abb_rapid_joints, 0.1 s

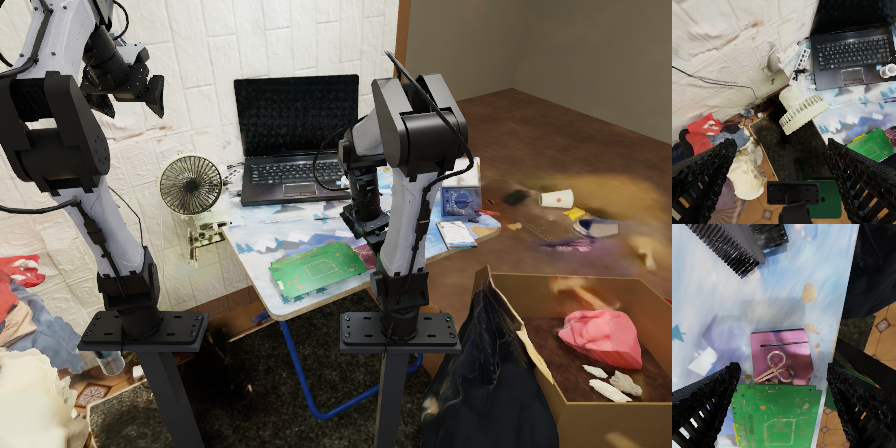R joints 16 85 44 -48 7 76, 222 -189 34, 6 -12 -99, -87 -49 1, 92. L joints 11 77 99 -84 6 10, 275 270 317, 47 0 -88, 0 -100 0, 94. Camera -518 -122 625, 81 1 -59, 1 -100 0
T_ROB_R: MoveAbsJ [15.7,84.6,44.0,-48.1,7.4,75.9], vmax, fine, tool0;
T_ROB_R: g_MoveTo 92.5;
T_ROB_L: MoveAbsJ [11.4,76.9,99.2,-84.3,5.7,9.9], vmax, fine, tool0;
T_ROB_L: g_MoveTo 94.0;

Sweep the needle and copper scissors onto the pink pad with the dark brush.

T_ROB_R: MoveAbsJ [14.9,86.2,43.2,-45.6,5.3,75.2], vmax, fine, tool0;
T_ROB_R: g_MoveTo 93.8;
